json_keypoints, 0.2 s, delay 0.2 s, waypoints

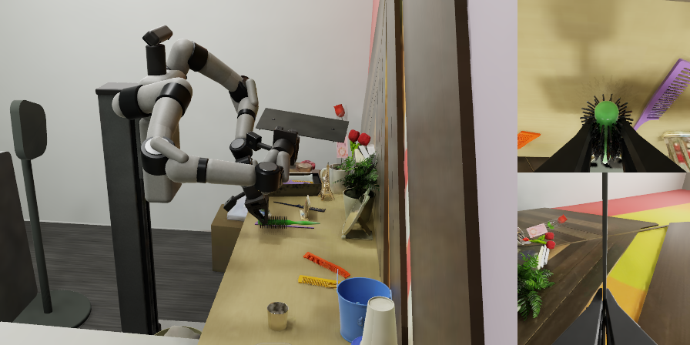R 428 -197 395, 22 95 22, 8 -24 97, 2. L 333 -46 51, 36 0 -93, -3 100 -1, 23. Camera 497 -1751 841, -10 93 -34, 99 11 0
{"right": {"points": [401.4, -311.6, 369.4, 426.7, -194.7, 384.6, 428.4, -200.1, 406.2]}, "left": {"points": [290.6, -46.5, 162.8, 332.7, -24.3, 50.6, 334.0, -67.6, 50.8]}}

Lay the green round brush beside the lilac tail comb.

{"right": {"points": [401.6, -312.0, 371.8, 426.6, -195.1, 386.5, 428.4, -199.6, 405.9]}, "left": {"points": [279.3, -40.1, 133.3, 321.6, -20.9, 20.8, 319.9, -61.7, 20.6]}}
